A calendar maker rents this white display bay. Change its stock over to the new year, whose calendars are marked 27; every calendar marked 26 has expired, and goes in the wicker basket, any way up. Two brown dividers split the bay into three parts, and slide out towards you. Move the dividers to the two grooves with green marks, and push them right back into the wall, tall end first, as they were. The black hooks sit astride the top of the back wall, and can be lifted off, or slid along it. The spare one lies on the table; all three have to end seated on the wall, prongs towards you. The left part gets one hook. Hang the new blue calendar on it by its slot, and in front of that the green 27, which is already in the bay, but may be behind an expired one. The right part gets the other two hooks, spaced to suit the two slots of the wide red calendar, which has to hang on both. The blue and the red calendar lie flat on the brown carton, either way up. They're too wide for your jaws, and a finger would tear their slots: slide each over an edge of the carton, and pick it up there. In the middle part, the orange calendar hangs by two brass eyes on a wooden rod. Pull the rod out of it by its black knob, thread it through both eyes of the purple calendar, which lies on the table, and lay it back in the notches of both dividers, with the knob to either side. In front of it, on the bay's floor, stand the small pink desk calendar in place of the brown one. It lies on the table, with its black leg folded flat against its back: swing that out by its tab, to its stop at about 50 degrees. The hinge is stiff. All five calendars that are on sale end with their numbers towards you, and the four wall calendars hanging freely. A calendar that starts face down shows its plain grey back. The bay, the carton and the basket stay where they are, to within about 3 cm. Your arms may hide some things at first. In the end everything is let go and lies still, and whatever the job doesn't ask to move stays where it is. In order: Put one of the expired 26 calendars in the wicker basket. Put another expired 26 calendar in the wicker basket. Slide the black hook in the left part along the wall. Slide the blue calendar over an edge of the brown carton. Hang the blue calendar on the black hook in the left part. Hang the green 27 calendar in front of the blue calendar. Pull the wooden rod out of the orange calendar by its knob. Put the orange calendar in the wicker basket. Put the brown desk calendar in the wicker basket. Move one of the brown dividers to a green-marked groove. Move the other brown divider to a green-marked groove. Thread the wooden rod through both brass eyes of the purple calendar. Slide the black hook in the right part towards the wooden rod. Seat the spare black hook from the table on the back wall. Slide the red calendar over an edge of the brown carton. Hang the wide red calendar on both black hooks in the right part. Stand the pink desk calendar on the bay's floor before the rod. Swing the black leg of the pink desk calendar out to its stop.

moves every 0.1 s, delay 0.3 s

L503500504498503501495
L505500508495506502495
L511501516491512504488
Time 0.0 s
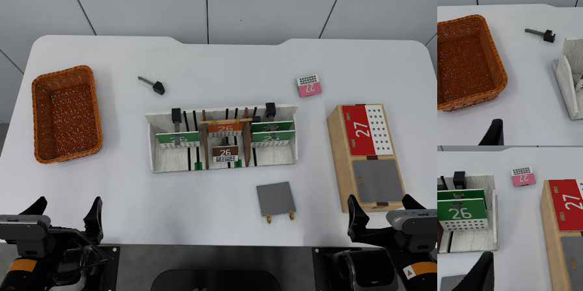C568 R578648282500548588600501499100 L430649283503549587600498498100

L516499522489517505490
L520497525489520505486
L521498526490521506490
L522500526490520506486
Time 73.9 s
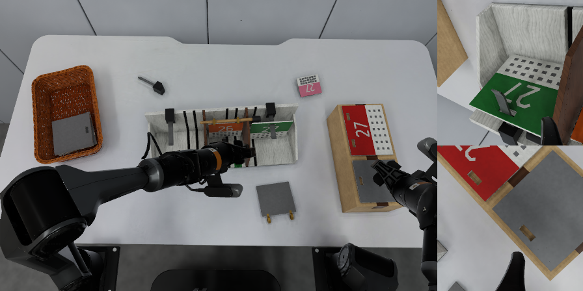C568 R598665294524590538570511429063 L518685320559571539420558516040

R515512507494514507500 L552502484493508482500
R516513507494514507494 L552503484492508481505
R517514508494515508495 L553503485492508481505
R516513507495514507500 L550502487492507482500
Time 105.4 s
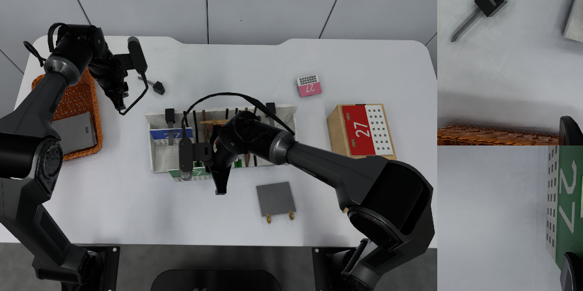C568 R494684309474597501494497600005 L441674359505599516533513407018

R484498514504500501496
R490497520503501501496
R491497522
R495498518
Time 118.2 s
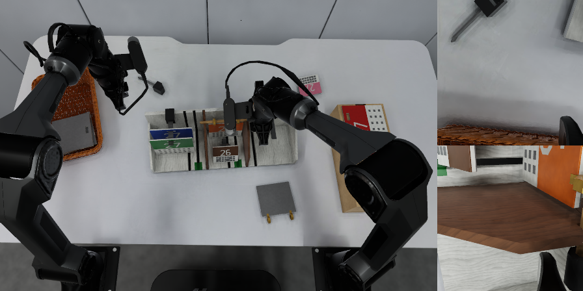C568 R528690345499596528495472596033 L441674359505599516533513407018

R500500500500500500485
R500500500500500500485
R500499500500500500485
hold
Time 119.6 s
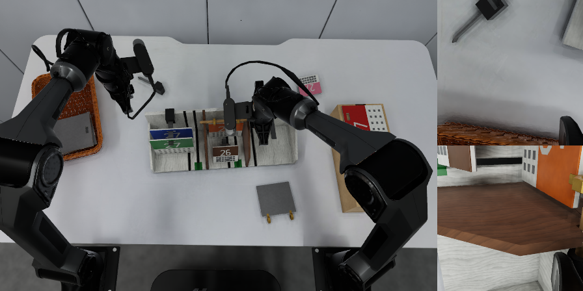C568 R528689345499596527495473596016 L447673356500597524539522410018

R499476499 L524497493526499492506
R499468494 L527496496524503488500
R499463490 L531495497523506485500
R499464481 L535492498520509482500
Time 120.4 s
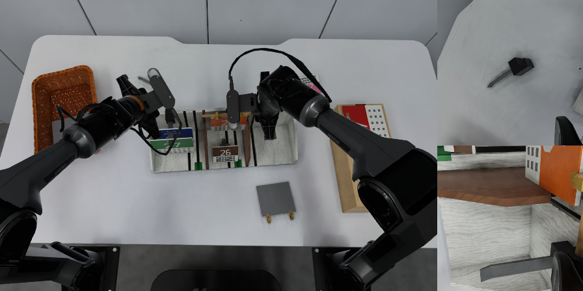C568 R530676342500596529495471596016 L462672351516574565549551430023

R515472471500495501490 L543485493506516478500
R518467488503494501490 L543487490502517478500
R520465501506493501490 L541490489500517479500
R516475504504495501490 L528495491499512485500
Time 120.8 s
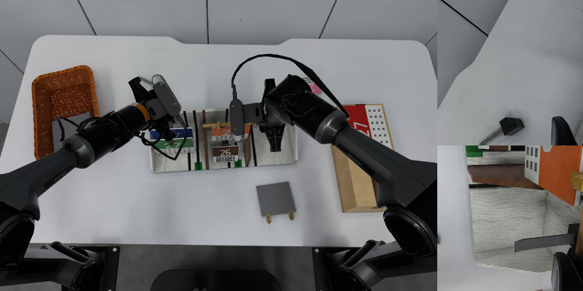C568 R531668332498596529493471595016 L475668350542559569550548428028

R514477515506497501490 L526494491498513486505
R510475525508498502490 L528492491497514485505
R506479522508499502490 L524492492497512488500
R509481526509501503490 L526490492496513487500
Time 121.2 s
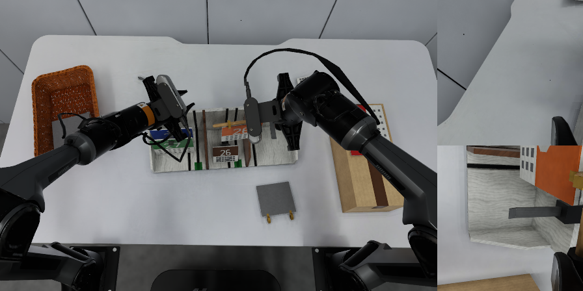C568 R537660333497594533487466593016 L485666348561550562548539421030

R515483530510502503490 L528489492495515485500
R512485525508501502490 L523491493496512488500
R519488520507500501490 L523490492494514488500
R527491517506500501490 L525490492492515487500
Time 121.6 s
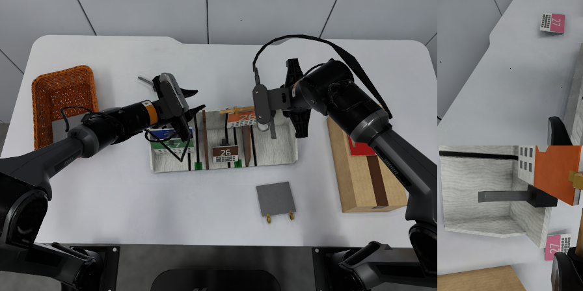C568 R542655341496591541490459591016 L492664347575543551542530414032

R523493513505500501490 L520492493493513489500
R516491511505499502490 L522493492492514489500
R510489511505498502490 L526493493491516489500
R504489508504498502490 L528494493490517489500
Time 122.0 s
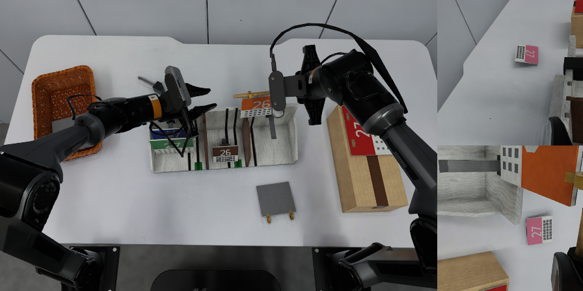C568 R551653347498589546490454588016 L499662346585536538533519407032

R500490505503499502490 L526495492490515491500
R497491503503499503490 L522497492492513493500
R496491503502499503490 L518497492493511495500
R496492502502499503490 L517498491495508497500
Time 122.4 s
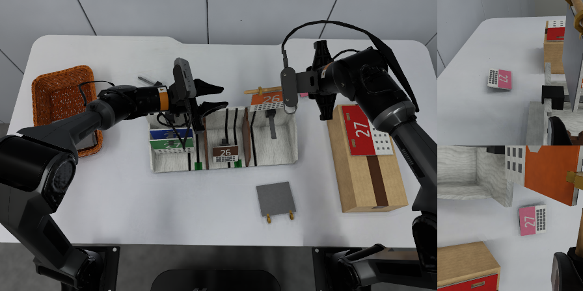C568 R554653349497588548488452587016 L507661347593529522521507402032

R496492502502500503490 L515499491497506498500
R497494501 L514500492498504498500
R498494501 L513500493498504498500
R499496501 L513500494498503498500
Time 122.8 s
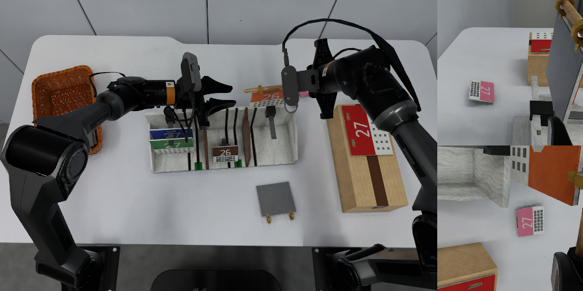C568 R554652350496588548489452587016 L511661347595527515515502401032

R499498501 L511498495499503498500
L508498495
L506497496
L505497496
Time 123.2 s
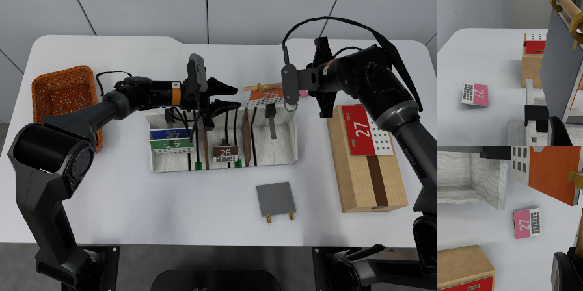C568 R553651350495587549489451586016 L514662346596527512513501401032

L504497496
L504497495
L504497496
L503497497
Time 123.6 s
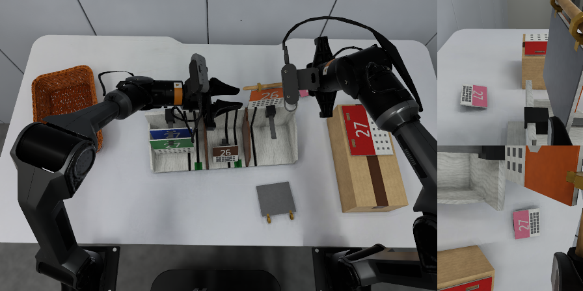C568 R553651350495587549490451586016 L514662346596527512512501401032

L501498498
hold
hold
hold
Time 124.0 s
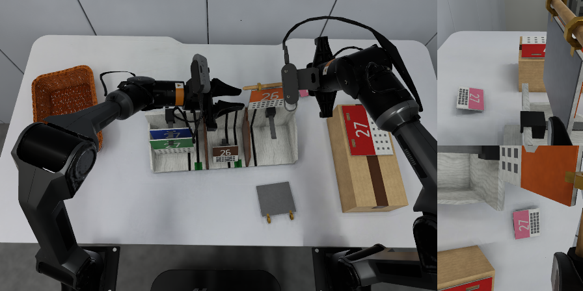C568 R553651350495587549490451586016 L515661345596526511511500401032

hold
hold
hold
hold
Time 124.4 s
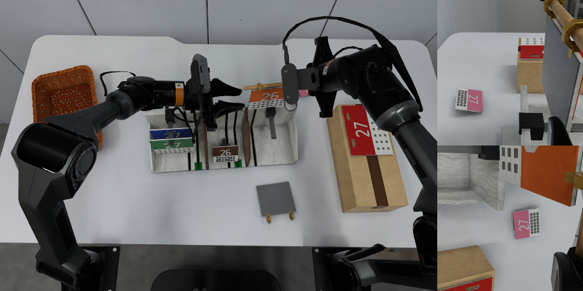C568 R553651350495587549490451586016 L515661345596525511511500401032

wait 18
L505501501501499500500
L509502503502499501500
L515504504503499501500
L518506505504499501500
L515505505504498501500
L513504505503498501500
L511503505502499501500
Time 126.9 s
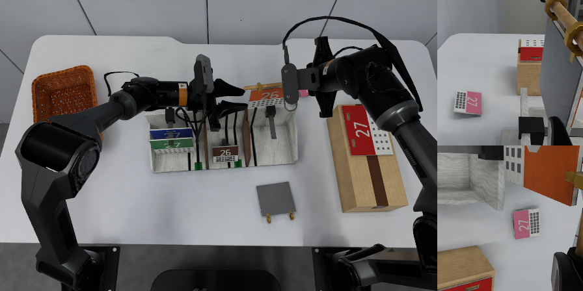C568 R553651350495587549490451586016 L519662345596525511511500401032

L511502505
L511503504
L511503504
L510503504
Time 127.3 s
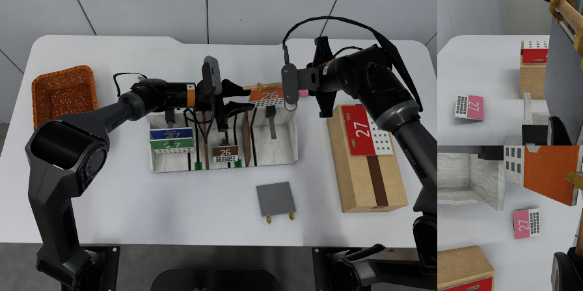C568 R553651350495587549490451586016 L522663346596524512511502401032

L507502503
L505501503
L503500503
L503500503
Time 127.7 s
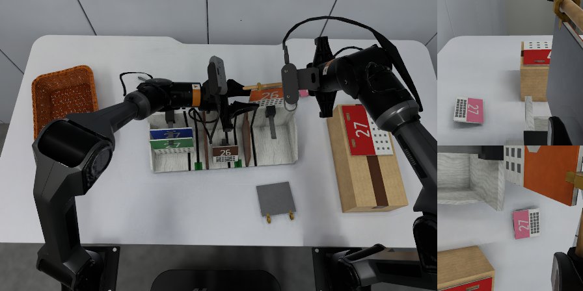C568 R553651350495587549490451586016 L525664346596524511511502401032

L502500502501499501467
L502501502501499501467
L502500502501499501483
hold
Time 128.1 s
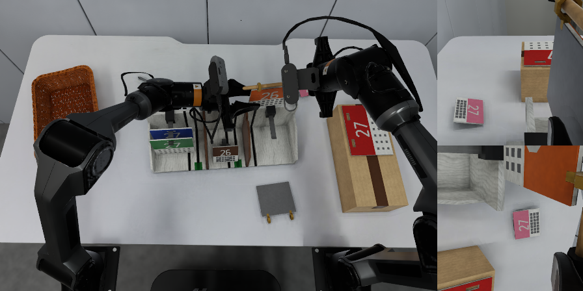C568 R553651350495587549490451586016 L525664347596525512511502401017

hold
hold
hold
hold
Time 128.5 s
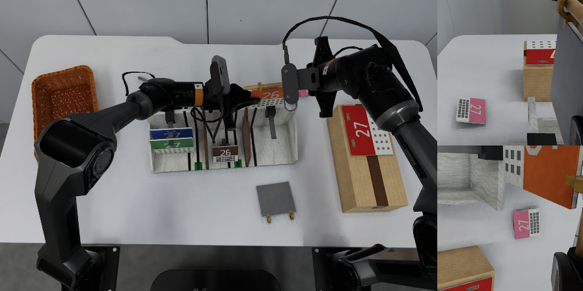C568 R553651350495587549490451586016 L525664347596525513512503401004

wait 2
R505500500
R510500501
R520500503
R528500503
R531499503
R532500503501499499490
R532500503
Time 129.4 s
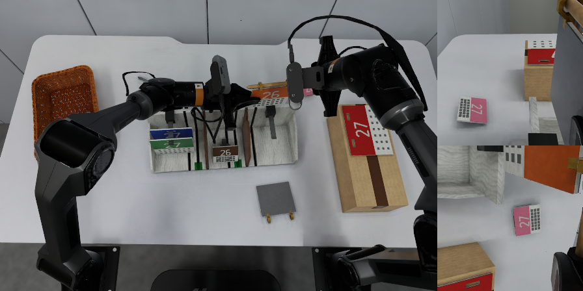C568 R558651351495587549490451586016 L526664347596525513513503401004

R531500503
R531501502
R529501502
R520501501
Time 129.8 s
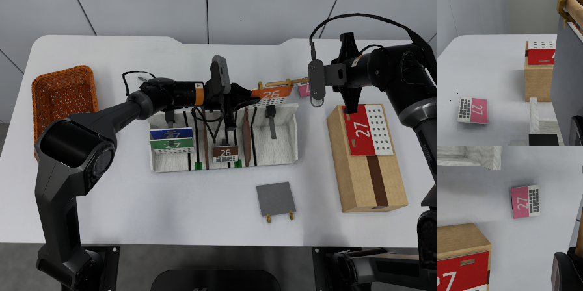C568 R569650353495587550490450586016 L526664347596525513513503401005

R516501501
R514501501499500500490
R515501501
R513502501
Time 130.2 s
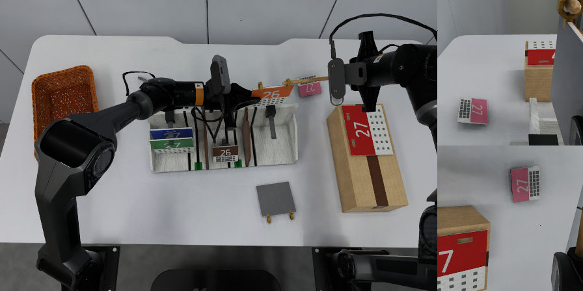C568 R577650353495586550490449586016 L526664347596525513513504401005

R510504500
R509506499
R509507499497499500490
R509507499497499500490
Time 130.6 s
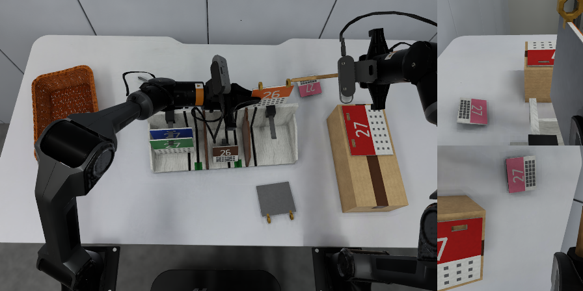C568 R581649354495585552490448585016 L526664347596525513512504401005

R507507498497499500490
R503507497496499500490
R501507497496499500490
R500507497496500500490
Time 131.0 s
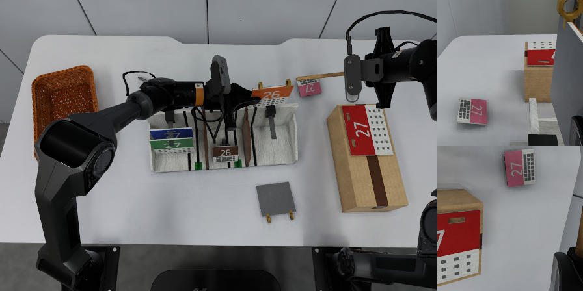C568 R584649355496585552490447584016 L526664347596525513512504401005

R500507497497500500490
R500508496497500501490
R500507497497499500490
R500506497
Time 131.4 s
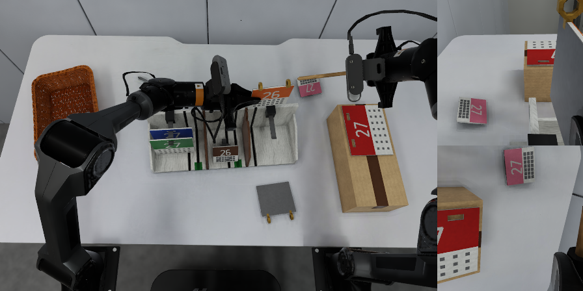C568 R584649355496585552490448585016 L526664347596525513512503401005

R500504498
R500502499
hold
hold
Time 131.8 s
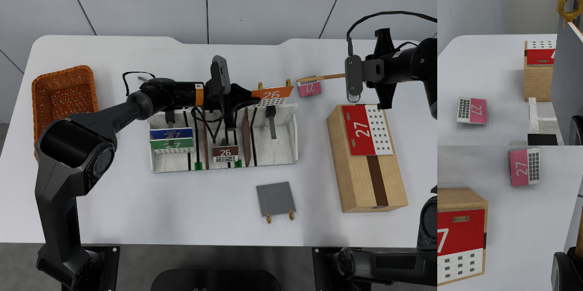C568 R584650354495586550490450586016 L526664347596525513512503401005

L490500502503497500496
L481501505505495501496
L469499508510491502496
L461495513513487502496
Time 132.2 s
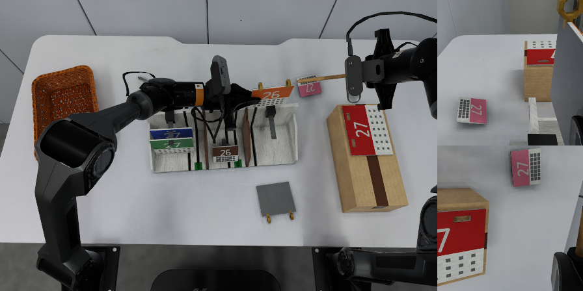C568 R584650354495587550489450586016 L525665347596526513512503401005

L464494514513487501496
L463495514513486503496
L460496513513485504496
L467497511511488504496
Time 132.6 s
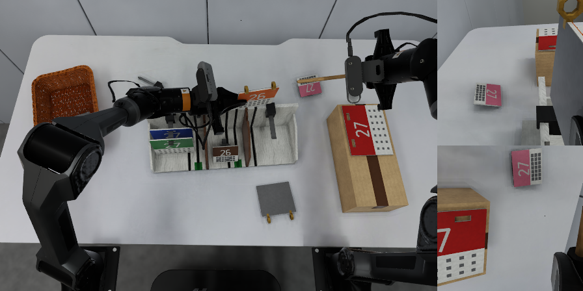C568 R584650354495587550489450586016 L514666348593526524521514403005

L465498511512487506496
L461499511512486507496
L467499510510488506496
L465500510510487507496
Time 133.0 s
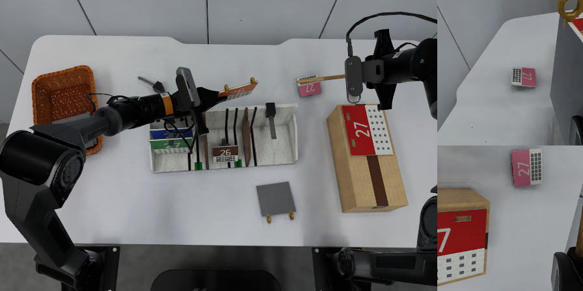C568 R584650354495587550489450586016 L503666350588527539532527409005

L461501509510486509496
L467500507509488508496
L464501507509487509496
L461502507509486510496
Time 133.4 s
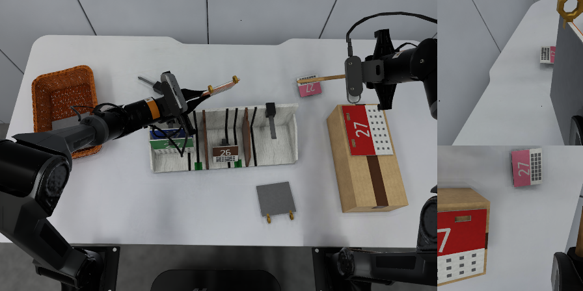C568 R584650354495587550489450586016 L492667352580529553541539418005

L466502506507488509496
L464503506507488510496
L460504505506487512496
L466503504505489510496
